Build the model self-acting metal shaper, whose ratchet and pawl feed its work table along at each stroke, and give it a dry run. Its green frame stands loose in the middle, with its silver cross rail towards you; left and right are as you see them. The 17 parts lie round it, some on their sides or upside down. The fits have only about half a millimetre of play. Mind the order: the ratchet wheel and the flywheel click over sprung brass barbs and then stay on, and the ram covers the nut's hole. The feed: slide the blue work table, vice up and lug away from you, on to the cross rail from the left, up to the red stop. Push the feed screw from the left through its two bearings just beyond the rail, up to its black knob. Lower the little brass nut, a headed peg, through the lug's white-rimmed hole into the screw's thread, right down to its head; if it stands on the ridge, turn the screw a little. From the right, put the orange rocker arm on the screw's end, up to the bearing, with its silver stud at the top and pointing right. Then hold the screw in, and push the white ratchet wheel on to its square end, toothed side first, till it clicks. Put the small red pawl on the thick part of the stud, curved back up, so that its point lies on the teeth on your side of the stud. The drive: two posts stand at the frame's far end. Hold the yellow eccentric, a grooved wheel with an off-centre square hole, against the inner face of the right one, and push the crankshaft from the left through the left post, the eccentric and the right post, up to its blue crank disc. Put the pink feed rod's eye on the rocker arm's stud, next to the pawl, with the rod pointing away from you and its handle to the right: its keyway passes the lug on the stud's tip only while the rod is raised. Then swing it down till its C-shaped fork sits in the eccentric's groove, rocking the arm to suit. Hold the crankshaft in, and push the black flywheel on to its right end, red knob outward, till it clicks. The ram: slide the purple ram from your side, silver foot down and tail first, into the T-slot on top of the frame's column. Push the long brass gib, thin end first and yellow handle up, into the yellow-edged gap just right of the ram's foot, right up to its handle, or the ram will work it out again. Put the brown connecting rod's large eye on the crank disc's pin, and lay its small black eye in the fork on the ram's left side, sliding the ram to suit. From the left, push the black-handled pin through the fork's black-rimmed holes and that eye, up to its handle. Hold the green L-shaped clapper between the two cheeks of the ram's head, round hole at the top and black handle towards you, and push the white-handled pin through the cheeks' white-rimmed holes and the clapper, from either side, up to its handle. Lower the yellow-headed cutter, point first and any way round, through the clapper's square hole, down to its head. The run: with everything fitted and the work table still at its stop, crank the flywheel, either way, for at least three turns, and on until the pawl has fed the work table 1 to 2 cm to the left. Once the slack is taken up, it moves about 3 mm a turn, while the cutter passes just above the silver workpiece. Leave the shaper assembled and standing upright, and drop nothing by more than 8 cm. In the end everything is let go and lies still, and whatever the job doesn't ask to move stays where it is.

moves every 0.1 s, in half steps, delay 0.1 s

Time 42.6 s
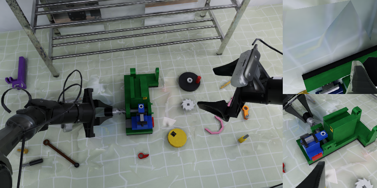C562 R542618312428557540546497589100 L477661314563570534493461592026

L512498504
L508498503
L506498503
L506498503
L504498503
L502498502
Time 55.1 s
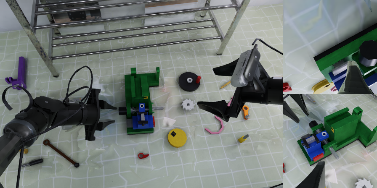C562 R542618312428557540546497589100 L479654308558575532514452587035

L468508468527562538500
L462510465529568540500
L459510462529572542500
L454510464529574544500
L452510464527576544500
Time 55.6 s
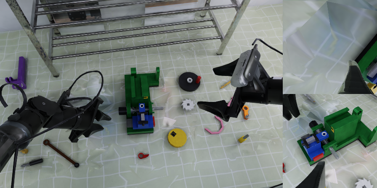C562 R542618312428557540546497589100 L473656303550583524560447560035

L448510465525578544500
L446508465523578543500
L444506466521578543500
L440504468517578541500
L438504468515578540500
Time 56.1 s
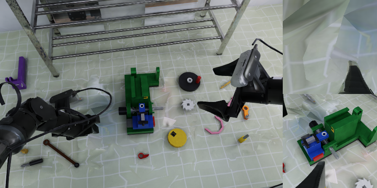C562 R542618312428557540546497589100 L462658297535592516592463510035

L435502469513580542500
L435498471511580542500
L431496471509580541500
L429494473507580541500
L427492472503580541500
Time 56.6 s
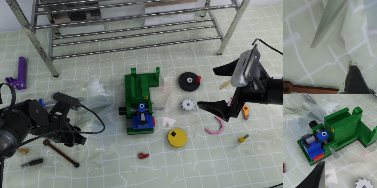C562 R542618312428557540546497589100 L450658292517598510589489456035

L427490474499582542500
L425488474497580542500
L422486476495580542500
L420482477490580543500
L420480477486578543500
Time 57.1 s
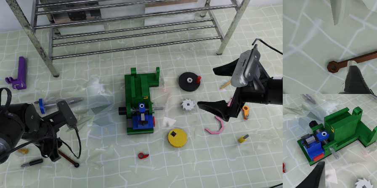C562 R542618312428557540546497589100 L437656289495600507552509415035

L420478477484578542500
L418476479482576544500
L418490481478572542500
L419504483477566539500
L437528488484544528500
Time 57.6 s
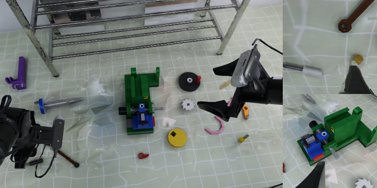C562 R542618312428557540546497589100 L422653285472596506499506400035

L454546494492524515500
L476536501497508508500
L486520502
L492506501
L492502499
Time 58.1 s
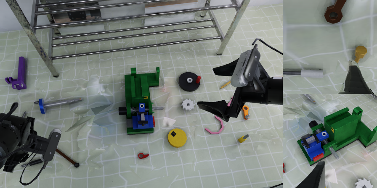C562 R542618312428557540546497589100 L416659284465594506483501401035

L494502497
L494502497
L494502497
L496502499
hold
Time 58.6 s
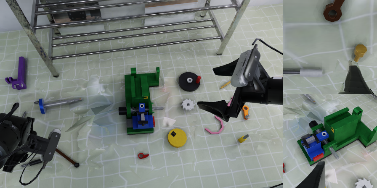C562 R542618312428557540546497589100 L416659284464593506483500401035

hold
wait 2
L496516501500502500500
L494528503
L494536503
L495530505502502498500
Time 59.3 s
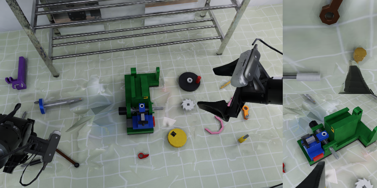C562 R542618312428557540546497589100 L415662284464593505483499401035

L496524503
L496520503
L496518501
L496518501
L498512502
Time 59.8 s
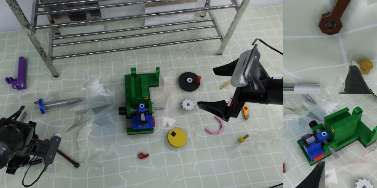C562 R542618312428557540546497589100 L414667284465593506483499402035

L498512502
L498510502
L498508500
L500504500
hold
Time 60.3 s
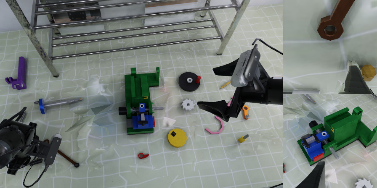C562 R542618312428557540546497589100 L413669284465593506482500402035

hold
hold
L500500500500502500466
L500500500500502500466
L500500500500500500481
L500500500500500500488
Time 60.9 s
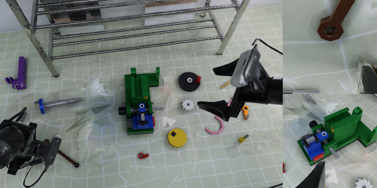C562 R542618312428557540546497589100 L413669284465593506482500402013

L500500500500500500488
L500500500500500500488
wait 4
L501474504
L503450506
L544436534518498488490
L585432560534494474490
L621444578543490461490
L636454588548490456490
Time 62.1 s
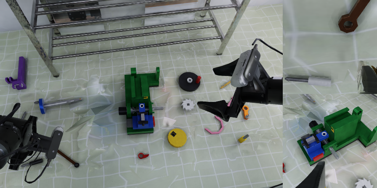C562 R542618312428557540546497589100 L420661289471595513485509402013

L643456591549486452490
L645452592549484450490
L648444586547480446490
L646436584548478444490
L647428578544474439490
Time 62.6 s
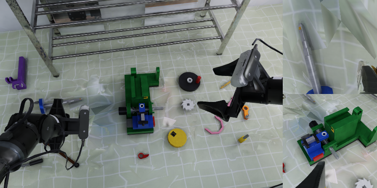C562 R542618312428557540546497589100 L447656304498592539502539408013

L646422573543470435490
L646414568541464431490
L643410563538460426490
L634408554532456424490
L623410546528454421490
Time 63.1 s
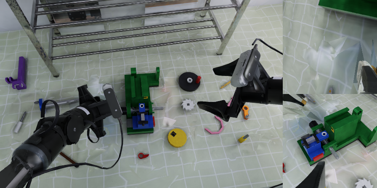C562 R542618312428557540546497589100 L476644316522575563540552424013

L609422532521448420490
L596432525514446421490
L575450512506440426490
L560464502501438432490
L542494489496438439490
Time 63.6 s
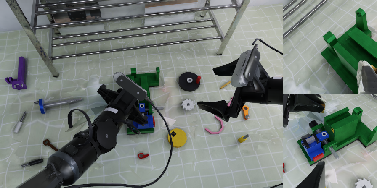C562 R542618312428557540546497589100 L496635320528554579584527452013

L531518480493440445490
L518536484495458459490
L509546489497474475490
L505530495500488488490
L506508499503496494490
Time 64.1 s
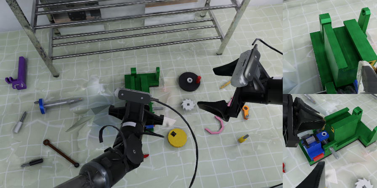C562 R542618312428557540546497589100 L500642317516552584598501481013

L506492501
L506488501
L506490501
L506490501
L504490501
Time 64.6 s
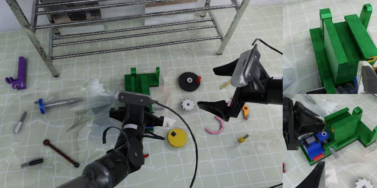C562 R542618312428557540546497589100 L501643316516551585598500482013

L504492503
L504492503
L502494502
L502494502
L502494502
L502496502
L502496502
L500496502
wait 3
L500502500498500500490
L500506502
L500508502496500501490
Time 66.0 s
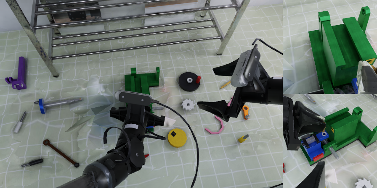C562 R542618312428557540546497589100 L501642317516550585598500482013

L500510502
L500514502
L498518500
L498518500
L498518498
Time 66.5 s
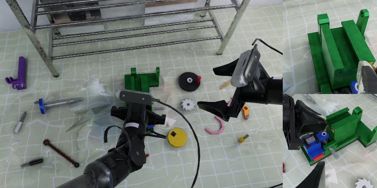C562 R542618312428557540546497589100 L502641317516550585598499482013

L498516498
L498516498
L496516499
L498514498
L498508498
L498504500
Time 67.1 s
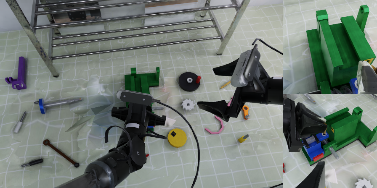C562 R542618312428557540546497589100 L502643317516551584598500481013

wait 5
L500502500
hold
L498504500
hold
L496504499
L498504500
L498506500
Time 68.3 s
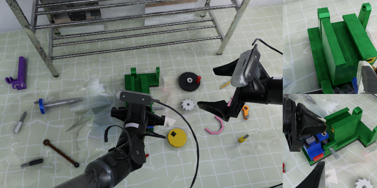C562 R542618312428557540546497589100 L501644317516552584598500482013

L500508498
L500508498
L500508498
L498508498
L498508498
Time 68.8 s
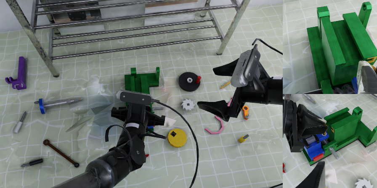C562 R542618312428557540546497589100 L502645317516552584598499482013

L498508498
L498510498
L498512498
L498512498
L500500500500500500490
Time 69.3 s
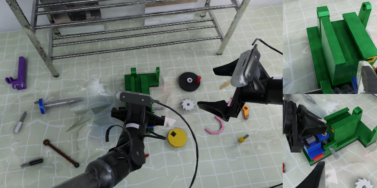C562 R542618312428557540546497589100 L502645317516551584598499482013

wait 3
L500504500
L500508500
L500510500
L500512500
L500514500
L500514500
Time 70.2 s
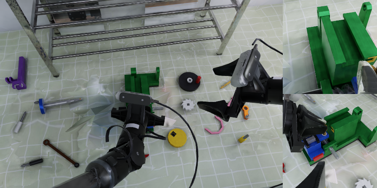C562 R542618312428557540546497589100 L502645317516551584598498482013

L500514500
L500514500
L500516500
L500516500
L500516500
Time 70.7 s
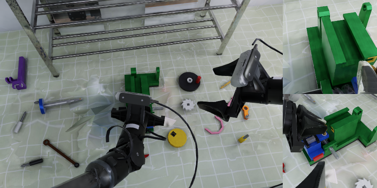C562 R542618312428557540546497589100 L501645317516551585598498482013

L500516500
L500516500
L500516500
L500516500
L500516500
L502516500
L502516500
L500516498
L500516498
L500518498
L500518500
L500518500
L500518500
L500518502
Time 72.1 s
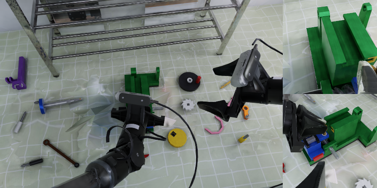C562 R542618312428557540546497589100 L501645317516550585598498482013

L500518502
L502518502
L502516500
L502516500
L504516501
L504516499
L504516499
L502516498
L500516498
L500516498
L500518498
L499518496
L498518498
L498518498
L498520498
L498520498
L496520497
L496520499
L498520500
L498520502
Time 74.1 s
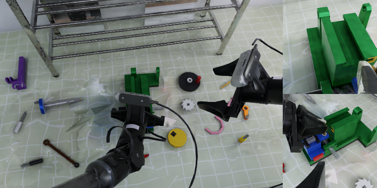C562 R542618312428557540546497589100 L501645317517550585598498482013

L498520502
L498520502
L500520502
L499520504
L499520504
L501520504
L502518502
L504518503
L504518503
L504518503
L506516501
L506516501
L506516499
L504516499
L504516499
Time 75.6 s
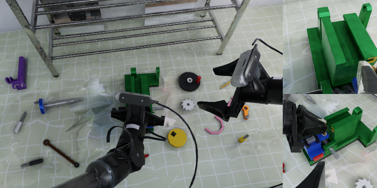C562 R542618312428557540546497589100 L501645317516550585598498482013

L502516498
L503516496
L501516496
L501518496
L499518496
L497518496
L496520497
L497520496
L497520496
L497522496
L496522497
L496522497
L496522497
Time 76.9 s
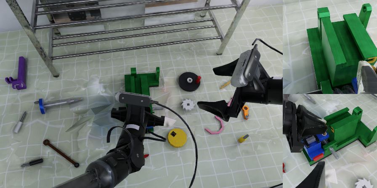C562 R542618312428557540546497589100 L501645317517550585598498482013

L496522499
L496522499
L496522499
L498522502
L498522502
L498522502
L500522502
L500522502
L502522502
L502520502
L502520502
L504520501
L504520501
L504520501
L506520499
L506518499
L504518499
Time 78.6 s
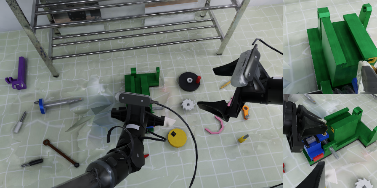C562 R542618312428557540546497589100 L501645317516550585598498482013

L504518499
L503518496
L503518496
L501518496
L501518496
L499518496
L499520496
L499520496
L497522494
L497522496
L497522496
L497522496
L497522496
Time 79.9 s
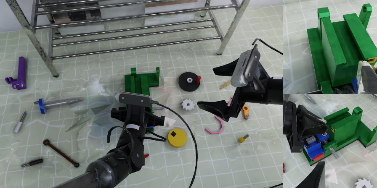C562 R542618312428557540546497589100 L501645317516549585598498482013

L497524496
L496524497
L496522497
L496524497
L498524500
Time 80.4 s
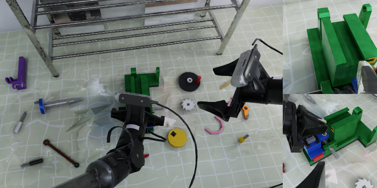C562 R542618312428557540546497589100 L501645317517549585598498482013

L498524500
L498524500
L500522500
L500522502
L502522500
L502522500
L502522500
L504522501
L504520501
L504520499
L504520499
L506520497
L506520497
L504520497
L503520496
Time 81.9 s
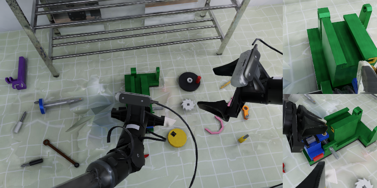C562 R542618312428557540546497589100 L501645317516549585598498482013

L503520496
L501520496
L501520494
L499520494
L499522494
L497522494
L497522496
L495524495
L497524494
L497524494
L497524494
L497524496
L497526496
L497526496
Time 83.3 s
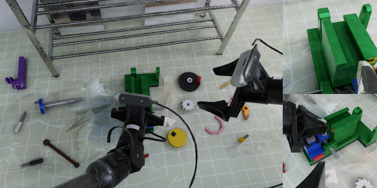C562 R542618312428557540546497589100 L501645317517549586598498482013

L496526497
L496524497
L498524498
L498524500
L498524500
L500524500
L500524500
L502524500
L502524500
L502524500
L504522499
L504522499
L504522499
L506522497
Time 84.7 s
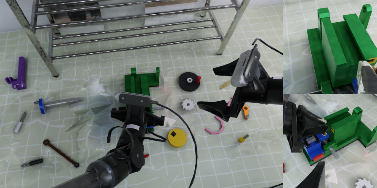C562 R542618312428557540546497589100 L501645318517549586598498482013

L505522495
L505520495
L503520496
L503520496
L503522494
L501522494
L501522494
L499522494
L497522494
L497524494
L497524494
L497524494
L497526494
L497526494
L500500500500500500490
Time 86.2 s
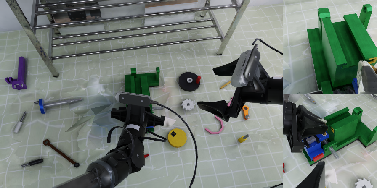C562 R542618312428557540546497589100 L501645318516549586598498482013

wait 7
L500496500
L502488500
L502486500
L502482500
L500480498
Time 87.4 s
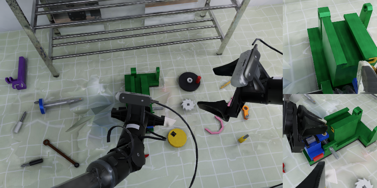C562 R542618312428557540546497589100 L501645317516550585598498483013

L500476500502502500490
L498476500500502500490
L498476500
L498478500
L498480500
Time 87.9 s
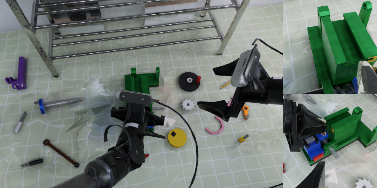C562 R542618312428557540546497589100 L501644317516552584598499482013

L500482500
L500482500
L500486500
L500490500
L500494500
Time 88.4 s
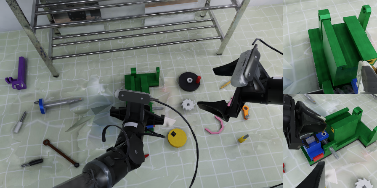C562 R542618312428557540546497589100 L501643317516552584598498482013

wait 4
L502504500
L502508498500500502490
L502510498
L498512498
L500514498
L500516498
L500516498
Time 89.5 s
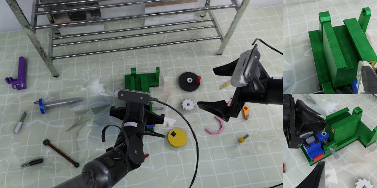C562 R542618312428557540546497589100 L501642317516551585598498482013

L500514498
L501514496
L501514496
L498514498
L501510496
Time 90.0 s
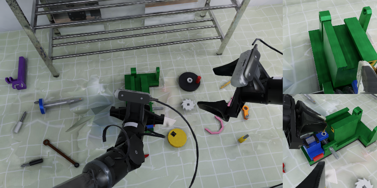C562 R542618312428557540546497589100 L501643317516551585598499482013

L500506498
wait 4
L500502500
L502502498
L502502498
L502502498
